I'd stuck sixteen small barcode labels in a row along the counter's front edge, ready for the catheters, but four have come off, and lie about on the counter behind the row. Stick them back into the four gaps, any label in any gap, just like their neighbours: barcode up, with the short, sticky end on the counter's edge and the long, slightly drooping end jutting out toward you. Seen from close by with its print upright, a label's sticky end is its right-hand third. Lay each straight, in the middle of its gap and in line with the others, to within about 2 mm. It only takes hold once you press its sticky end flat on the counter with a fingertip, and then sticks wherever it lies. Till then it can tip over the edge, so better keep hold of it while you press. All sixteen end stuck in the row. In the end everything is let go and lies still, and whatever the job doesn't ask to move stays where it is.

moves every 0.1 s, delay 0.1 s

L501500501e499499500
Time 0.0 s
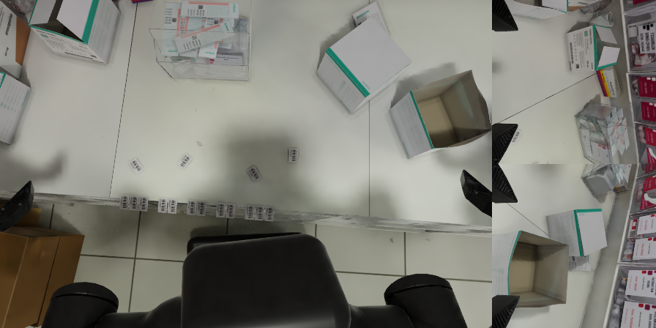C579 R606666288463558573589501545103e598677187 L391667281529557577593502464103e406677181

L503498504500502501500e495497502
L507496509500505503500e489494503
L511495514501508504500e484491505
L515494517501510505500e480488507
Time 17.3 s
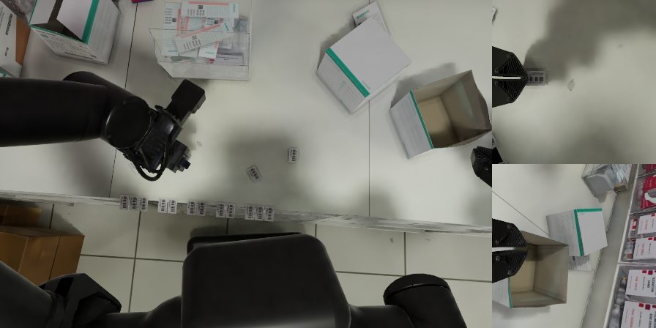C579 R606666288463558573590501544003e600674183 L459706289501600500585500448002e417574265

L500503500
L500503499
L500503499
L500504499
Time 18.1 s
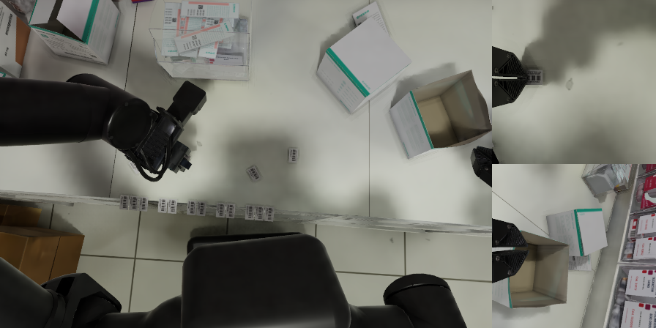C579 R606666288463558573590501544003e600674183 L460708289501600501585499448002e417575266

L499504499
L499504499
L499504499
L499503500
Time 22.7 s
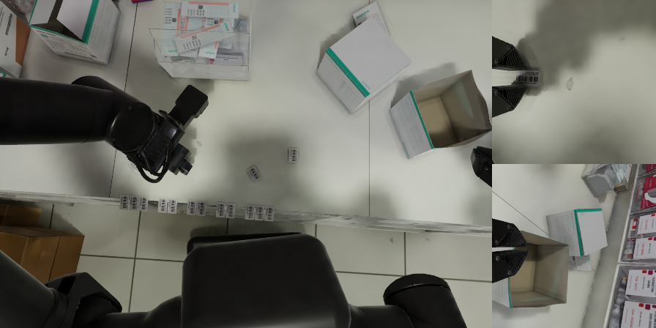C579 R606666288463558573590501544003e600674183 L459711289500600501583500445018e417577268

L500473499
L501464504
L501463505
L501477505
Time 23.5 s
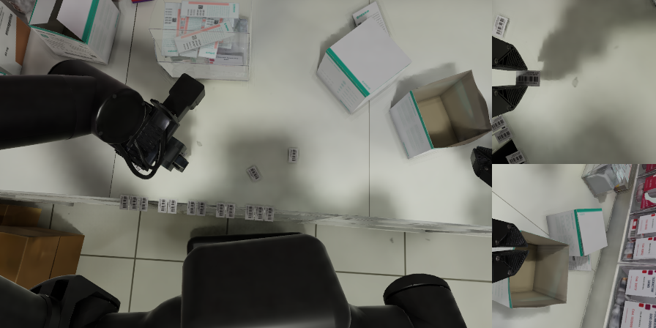C579 R606666288463558573590501544003e600674183 L459698289501600500584500445018e416570260

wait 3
L501502499e499501501
L505507494501497499500e494505502
L509514487502493497500e487511503
L510519478501491496500e480516504
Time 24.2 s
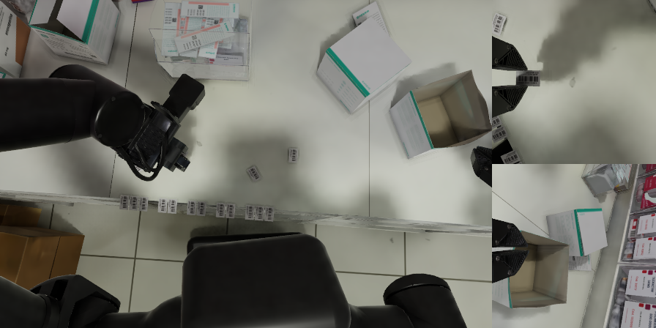C579 R606666288463558573590501544003e600674183 L460699288502600503585500448018e414571260

L508520472500488496500e476521504
L506519466499485497500e474524503
L501517461498483499500e473526502
L497514457497482500500e474526500
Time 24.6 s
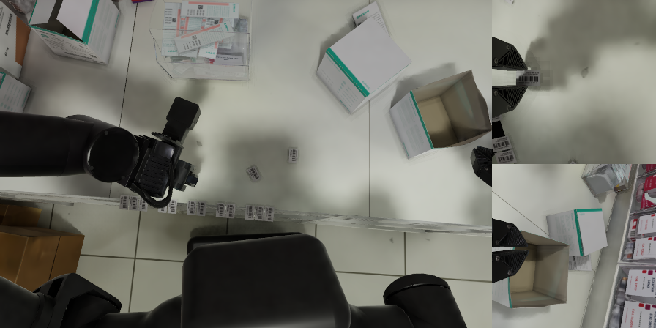C579 R606666288463558573590501544003e600674183 L464706279505600506594498466018e405579261

L494510457496483501500e477524499
L491507460495485503500e480522498
L491504467495488503500e485518498
L495502478497493501500e490511498
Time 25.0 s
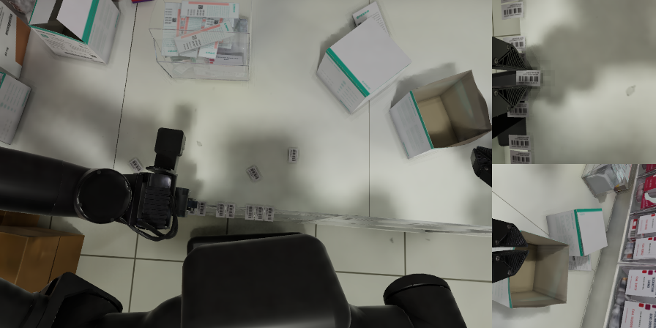C579 R606666288463558573590501544003e600674183 L461709266501600504599499487018e397587261

L498501490e496504499
L499501496
L499500498
L499500498
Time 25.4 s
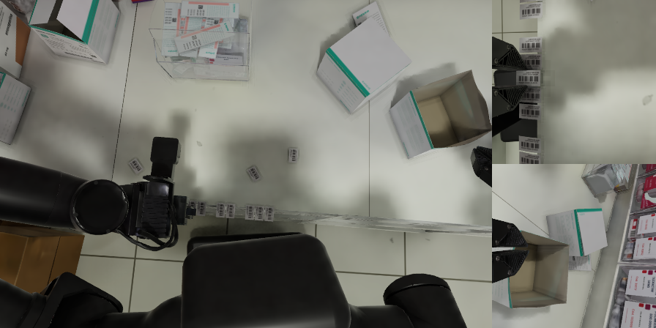C579 R606666288463558573590501544003e600674183 L461709261500600501600500493018e395590260

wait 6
L500501500
L500502500
L500503500
L501503500e492515501
L501503500e490518500
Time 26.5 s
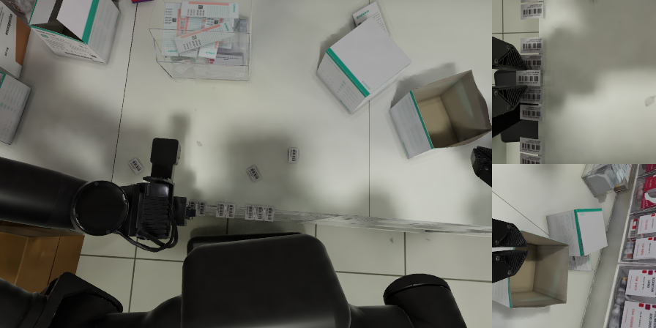C579 R606666288463558573590501544003e600674183 L460710260500600501600501493018e395590260

L503504499
L502503500
L501503502
L501503502e494512500
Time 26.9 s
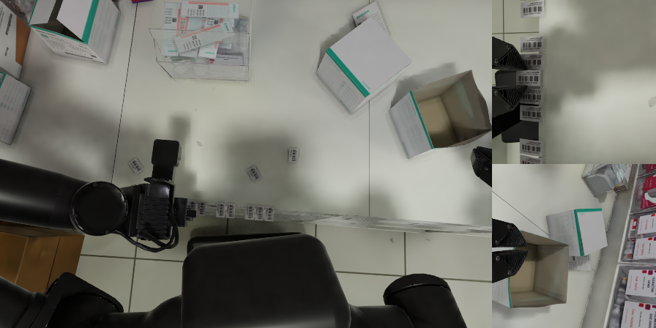C579 R606666288463558573590501544003e600674183 L460711260500600501600500493018e392595260

L501502501e493513499
L502501500
L502500501
L501500502
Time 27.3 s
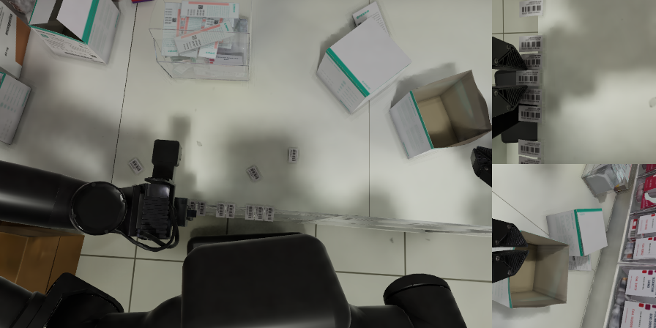C579 R606666288463558573590501544003e600674183 L460712260500600501600500493018e391597260

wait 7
L501500500
L501500501
hold
hold
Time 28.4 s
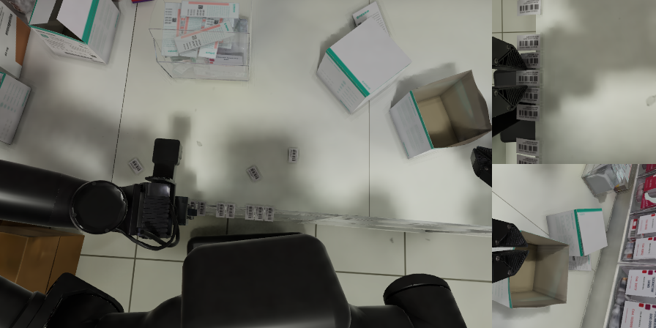C579 R606666288463558573590501544003e600674183 L461712261500600501600500493018e391598260

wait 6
Re502498500
R500499502500498498500e506495499
R500498505499497495500e512489498
R499497508498495494500e518483498
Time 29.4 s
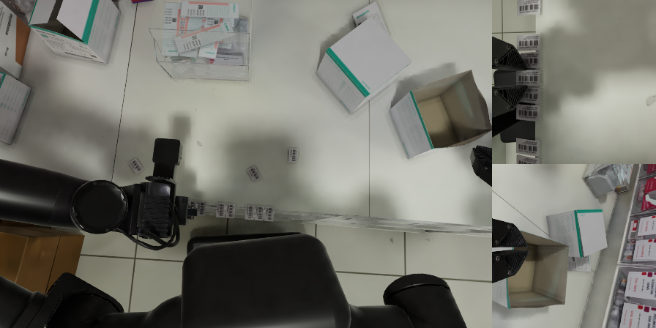C579 R606665289463559572589499546003e601672183 L461712261500600501600500493018e391598260

R497496511498493493500e522478497
R494496514499492492500e525473498
R490496517498491491500e528468499
R484497520498489491500e531463504
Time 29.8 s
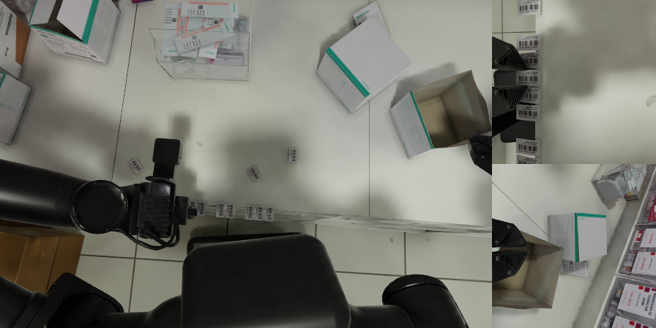C579 R603663294462563568583491555003e610663183 L461712261500600501600500493018e391598260

R477497523498487492500e532459508
R469499524498487494500e531456513
R461501525498486496500e530454520
R451504524498485498500e528453527
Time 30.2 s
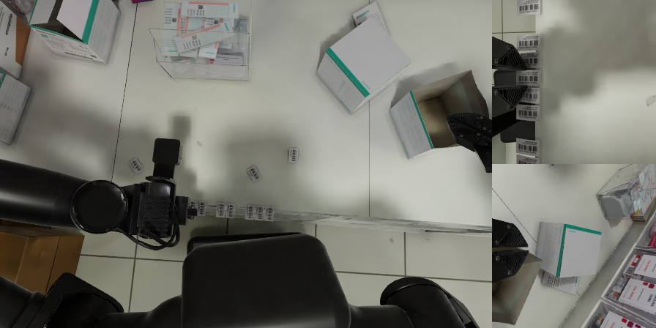C579 R591662303457567560571483569003e622647188 L461712261500600501600500493018e391598260

R443507524497486501500e525454535
R434510521496487504500e522457543
R428512517495488507500e517461550
R422516513492489509500e511467556
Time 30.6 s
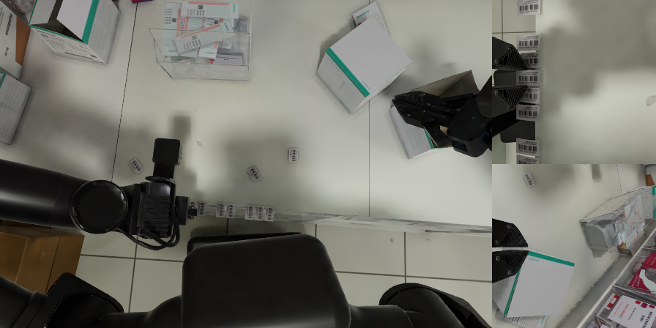C579 R565663312444567549557488581003e631629204 L461712261500600501600500493018e391598260

R420519508490492511500e506474562
R418521503488495513500e499483564
R417524498485498513500e493491565
R419527494483500513500e487500566
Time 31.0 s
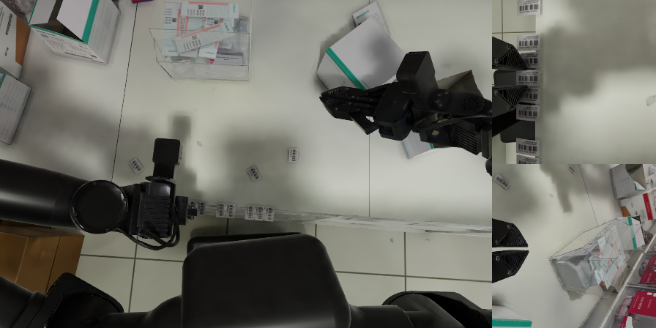C579 R532669314429561534550510586003e632620228 L461712261500600501600500493018e391598260

R422530489481502512500e482508563
R426533484479504510500e477516560
R429535479477505508500e472522556
R433536474475506506500e469528550
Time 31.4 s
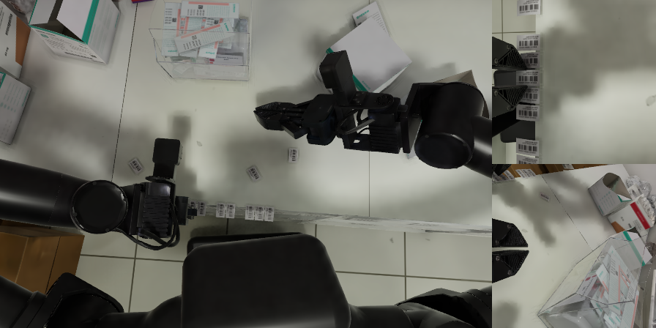C579 R501680309421557522550540576003e624623252 L461712261500600501600500493018e391598260

R439537469475506503500e467531543
R445536465476506501500e466533535
R450534461476505499500e466533529
R456531459477504498500e466532523
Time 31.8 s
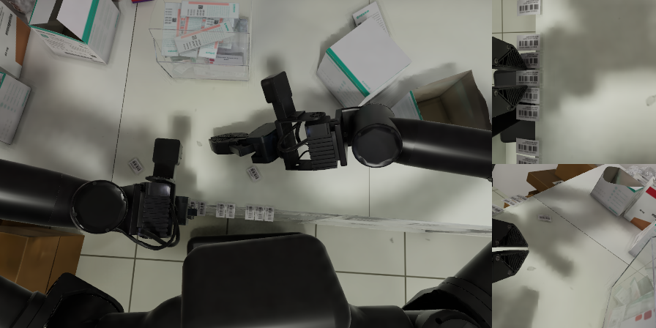C579 R477694296422561509556564552003e610635268 L461712261500600501600500493018e391598260

R462527459479503497500e469530517
R469523460481502496500e472527512
R475518464484501497500e475524508
R480514470488500497500e480519505
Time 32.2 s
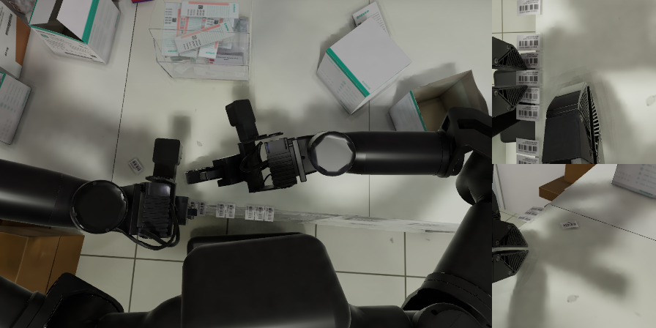C579 R464704279426566494562572530003e598646274 L461712261500600501600500493018e391598260

R486510477491500497500e485514503
R492505487494500498500e491508502
R497502496e497503500
hold
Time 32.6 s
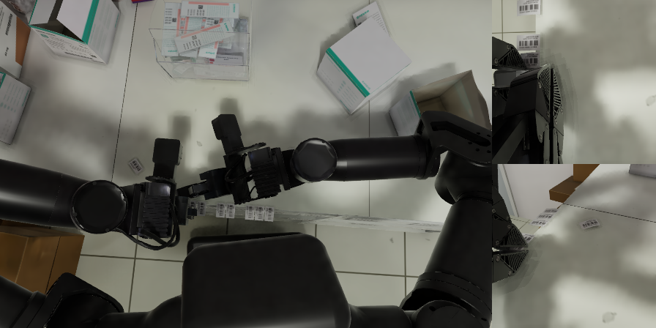C579 R459708271428568486565573522003e592651276 L461712261500600501600500493018e391598260

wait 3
R500501500
R500502499
R500503499
R500503500
R501503500
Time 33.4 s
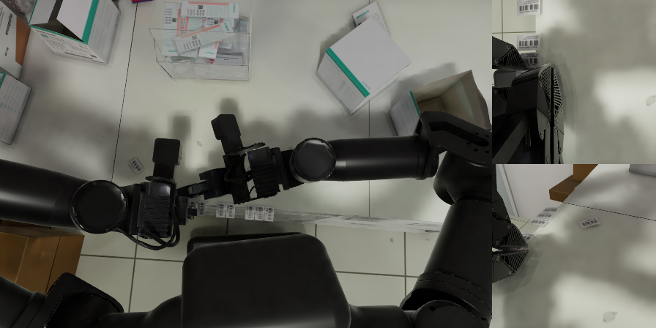C579 R459708271428568486565573521003e592651275 L461712261500600501600500493018e391598260

R500503499
R500503499
R501503500
R501503500
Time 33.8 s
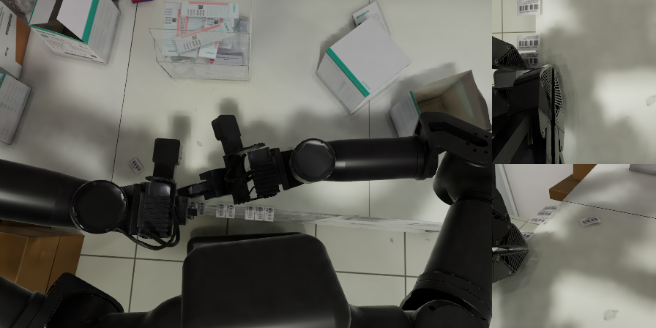C579 R459709271428568486565573521003e592652275 L461712261500600501600500493018e391598260

R501503499
R501503499
R501503500
R502503500
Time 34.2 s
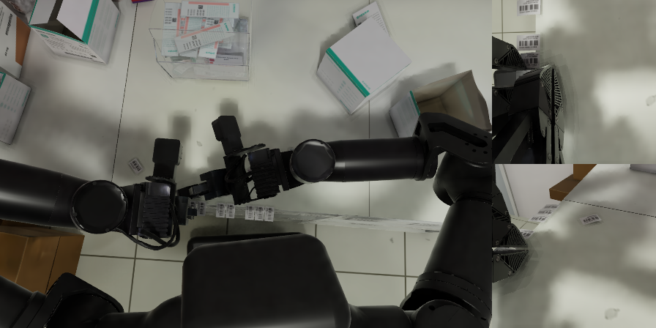C579 R459710271428568486565573522003e592652275 L461712261500600501600500493018e391598260

R502503500
R502504500
R501504500
R502504500
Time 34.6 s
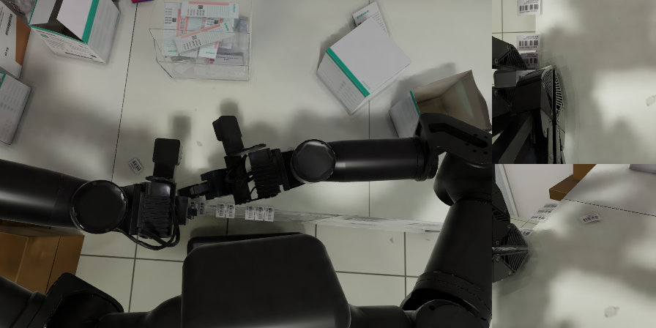C579 R460710271428568486565573522003e592652275 L461712261500600501600500493018e391598260

R502505499
R502505499
R503506499
R503507499
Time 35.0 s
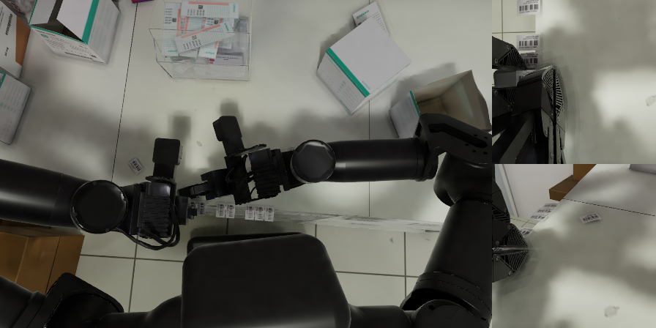C579 R460711271428568486564573522003e592652275 L461712261500600501600500493018e391598260

R503507499
R500500500500500500500
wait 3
R515487502
R530473504
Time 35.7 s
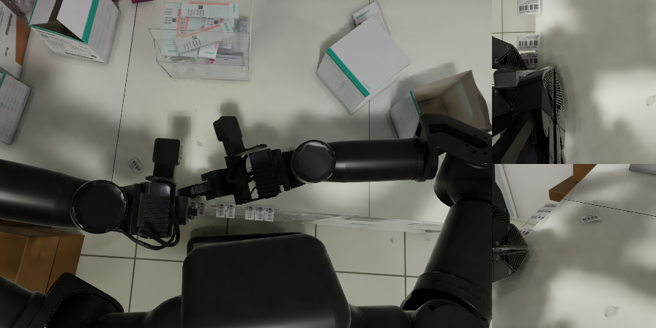C579 R460711271427567486564574522002e592652275 L461712261500600501600500493018e391598260

R522478507
R507491505
R500498499
R499498499
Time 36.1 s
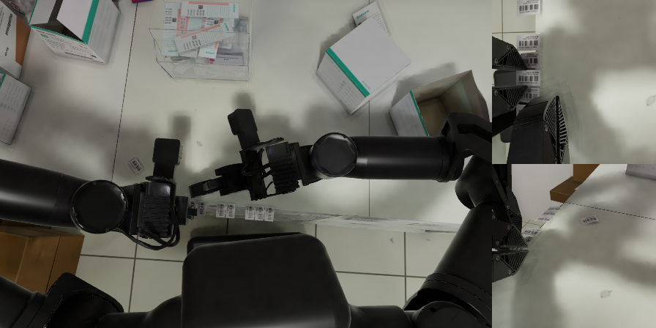C579 R467705273428568486565573521002e599647273 L461712261500600501600500493018e391598260

R499498500
hold
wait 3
L500500500500500500509
L500500500500500500509
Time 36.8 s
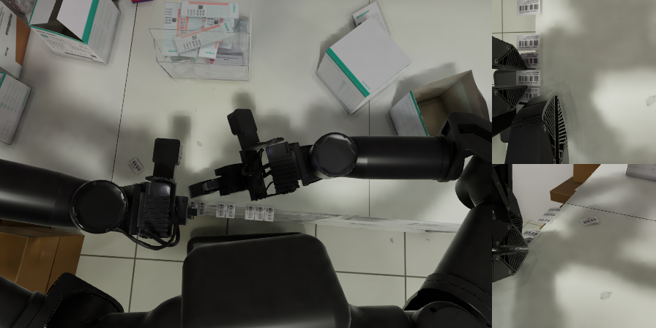C579 R467704273428568486564573522002e599647273 L461712261500600501600500493019e391598260

R500499500 L500499500500500500507
R500498500
R510493498 L500492500e491506493
R521488497 L500486501e487506489
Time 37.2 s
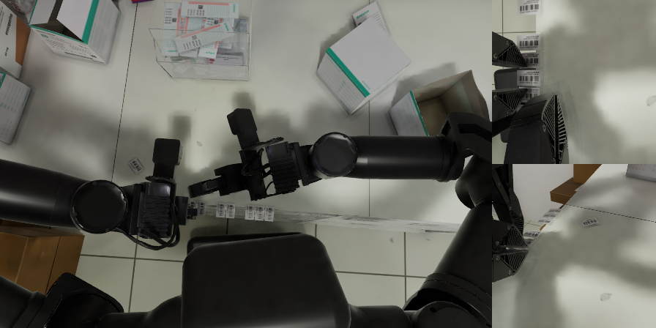C579 R468703272427567486564574522002e600646272 L461711260500600501600500493026e390598260

R525485498 L502485501500500499508
R523485499 L501485502500500500508
R522485499 L500484502500500500506
R522485499 L501484503e489504488
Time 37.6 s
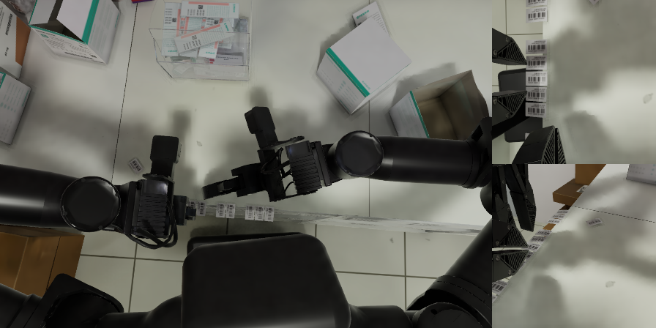C579 R477698272428568486564573521002e608642268 L461706260499600500600500493033e387598256

R512491499 L501490503e491507492
R504497500 L502497501
hold
hold
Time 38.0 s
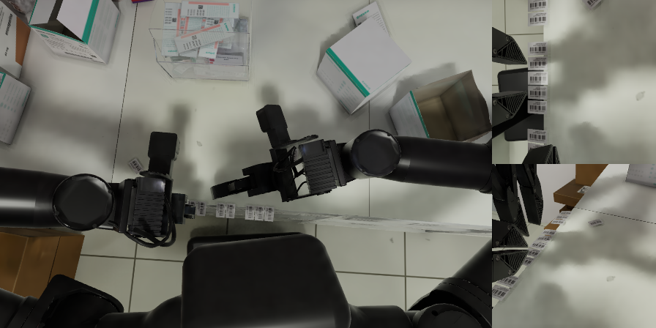C579 R481695271428568486564573522002e612639265 L461702261500600501600500493034e384600252

hold
L495501510501494500500e494505494
L482504535502479499500e483514482
L462510557502462499500e473525467
L443515561501454500500e470532459
L439517546498457499500e475532459
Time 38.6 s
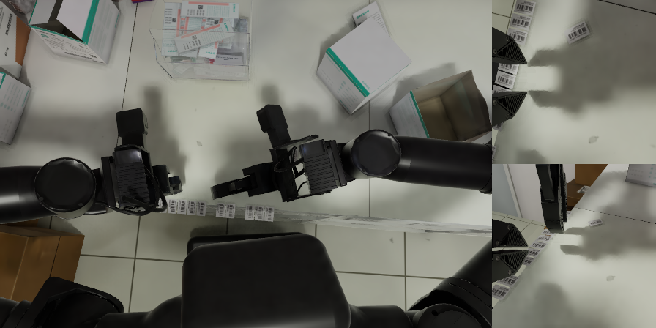C579 R481695271428568486564573522002e612639265 L453704273500600503598500520034e379604246

L455514525498471499500e484523471
L480507510499487500500e494511487
L496502502500497500500
hold
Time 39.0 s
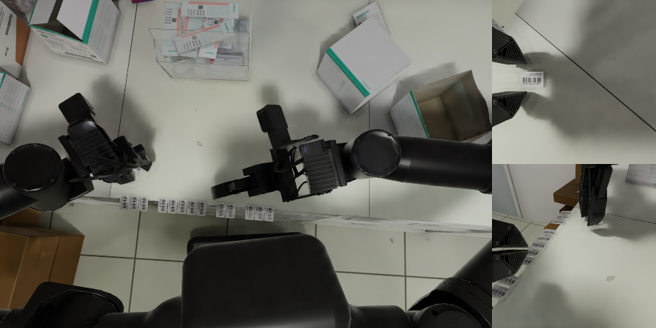C579 R481695271428568486564573522002e612639265 L435709284499600501581500558034e373613235

hold
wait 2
L499501500
L500502500
L500502500
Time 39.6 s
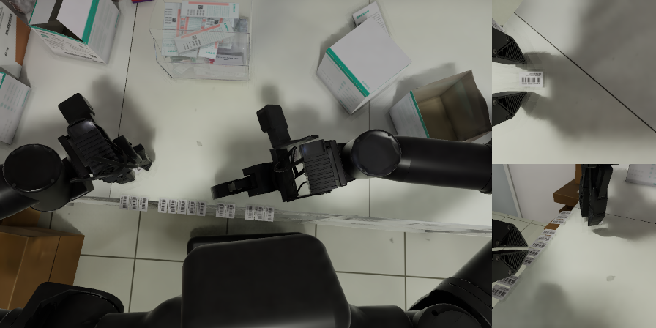C579 R481695271428568486564573522002e612639265 L435709284499600501581500558034e373614235

L501503501
L501503501
L500503501
L500502502
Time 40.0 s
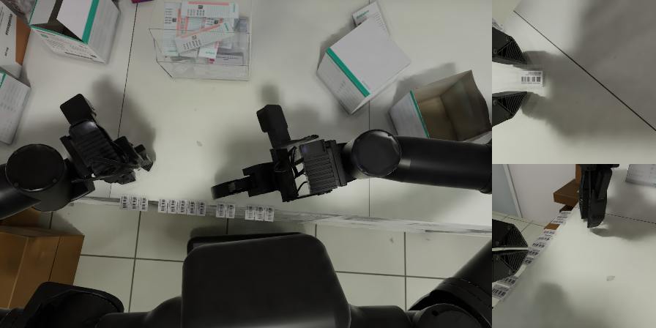C579 R481695271428568486564573522002e612639265 L436710284499600501581500558034e373614235

L499502501e499506499
L500502501e499507499
L500503499
L499503500
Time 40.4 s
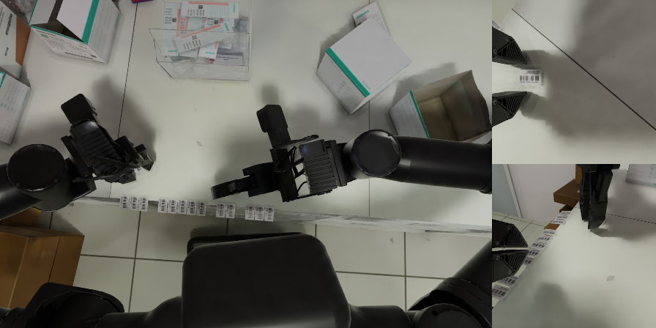C579 R481695271428568486564573522002e612639265 L436711285499600501581500558034e373615235

L499502501
L500502501
L500502501
L500502501
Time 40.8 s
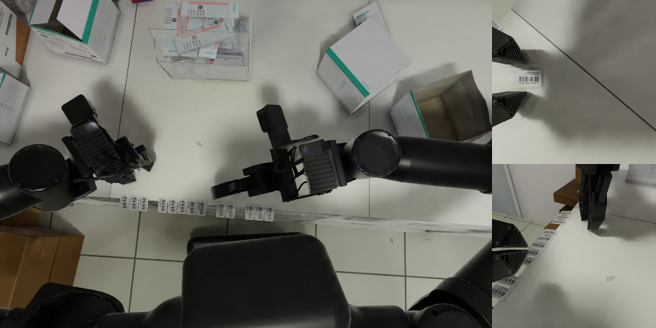C579 R481695271428568486564573522002e612639265 L436712285499600501581500558034e373615235

L500500500
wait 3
L500500500500500500480
L500500500500500500480
L501501500500500500485
L501501500500500499494
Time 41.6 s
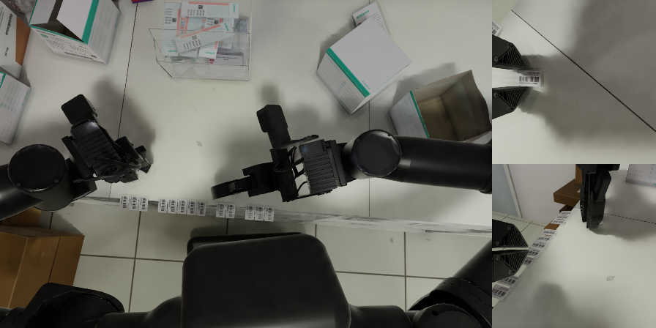C579 R481695271428568486564573522002e612639265 L436711285499600501581501558020e373615235

hold
hold
hold
L500488499
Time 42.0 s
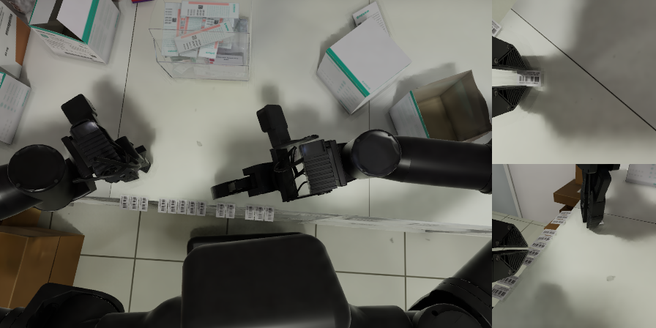C579 R481695271428568486564573522002e612639265 L436711285499600501581500558019e373615235

L500474499
L501465503
L501463505
L501477505
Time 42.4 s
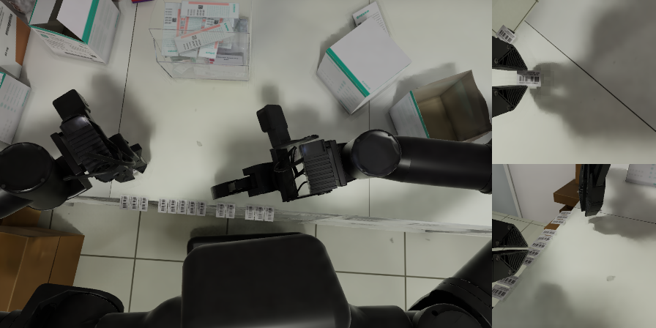C579 R481695271428568486564573522002e612639265 L436702283499600499581501558018e372615232

L501491505
L500498501
L500498501
hold
hold
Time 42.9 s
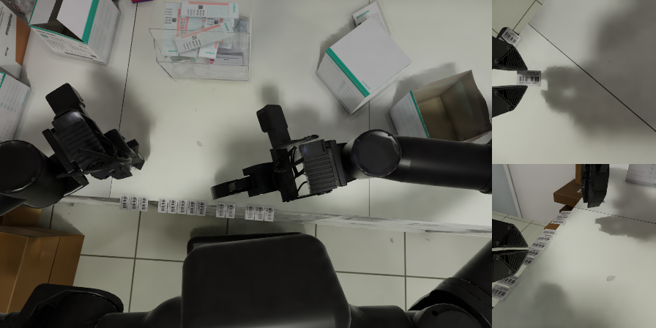C579 R481695271428568486564573522002e612639265 L436698284500600501581500558018e372615231

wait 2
L503503498501505501500e501497502
L511510490503516501500e503492506
L519520476503530501500e505486510
L519524460501538501500e506480512
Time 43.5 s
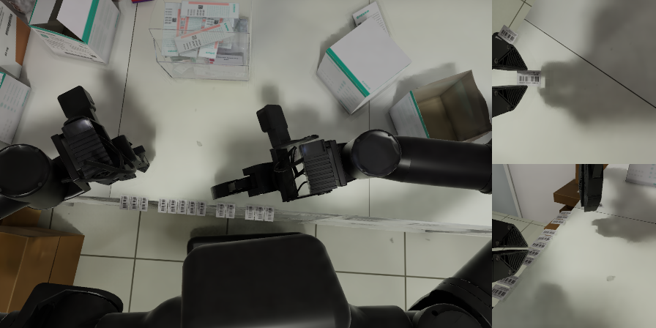C579 R481695271428568486564573522002e612639265 L439701282499600504590499544018e372613232

L512524448498538501500e507477510
L503519448496532502500e507479507
L497512463496520502500e505486504
L497505483498508501500e502493502
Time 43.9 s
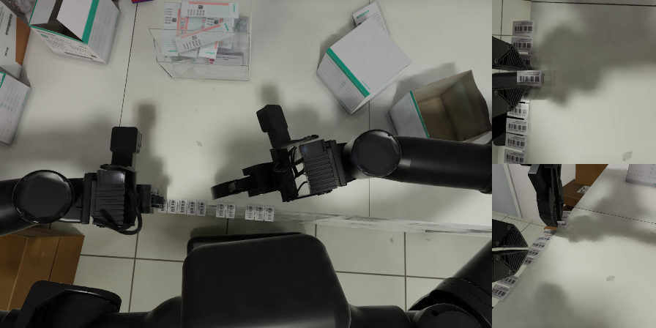C579 R481695271428568486564573522002e612639265 L444709264500600502600500496018e374605235

L499501496
hold
hold
hold
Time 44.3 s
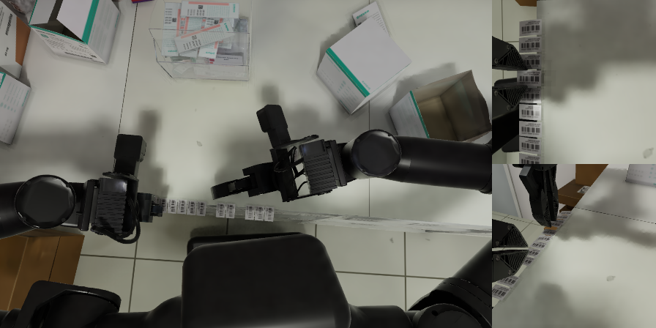C579 R481695271428568486564573522002e612639265 L444710262500600501600500492018e375604236

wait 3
L500502499
L500503499
L500503498
L500503499499499500500
L500503499
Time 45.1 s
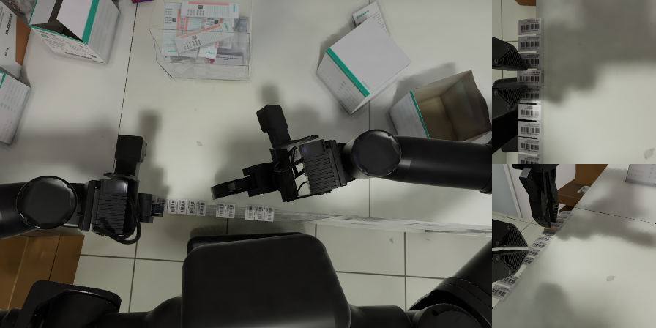C579 R481695271428568486564573522002e612639265 L444711262500600501600500493018e375604236

L500502500
hold
Le498505498
Le498505498
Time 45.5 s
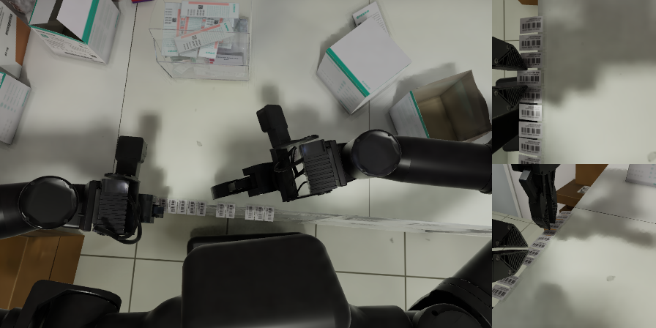C579 R481695271428568486564573522002e612639265 L444712261500600500600500493018e375604237

hold
hold
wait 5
R495503502e496503504
R483509506e485509513
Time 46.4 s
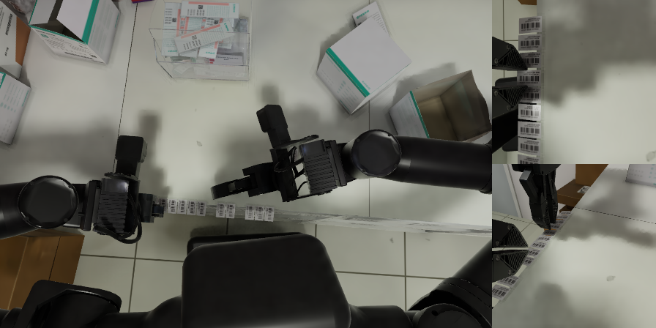C579 R481695271428567486564573522002e611640266 L444711261500600501600500493018e375605236

R468518510e471518523
R454524509e457525528
R443526505e447529529
R439525499e442528525
